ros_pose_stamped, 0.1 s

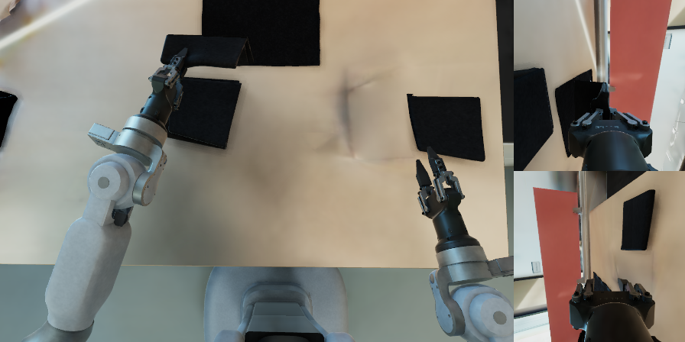R 416 -285 151, 93 9 -35, -35 1 -93, 49. L 622 205 182, 92 -26 -29, 29 -2 96, 13. Camera 305 35 826, 12 3 -99, 1 -100 -3
right_pose: {position: {x: 0.4158, y: -0.2848, z: 0.1512}, orientation: {x: -0.598, y: 0.565, z: -0.373, w: 0.430}}
right_gripper: {position: 0.0491}
left_pose: {position: {x: 0.6222, y: 0.2053, z: 0.1821}, orientation: {x: 0.626, y: 0.501, z: 0.345, w: 0.487}}
left_gripper: {position: 0.0128}

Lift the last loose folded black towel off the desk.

right_pose: {position: {x: 0.4099, y: -0.3138, z: 0.1381}, orientation: {x: -0.596, y: 0.574, z: -0.370, w: 0.422}}
right_gripper: {position: 0.0495}
left_pose: {position: {x: 0.6296, y: 0.2232, z: 0.1714}, orientation: {x: 0.631, y: 0.504, z: 0.343, w: 0.481}}
left_gripper: {position: 0.0000}
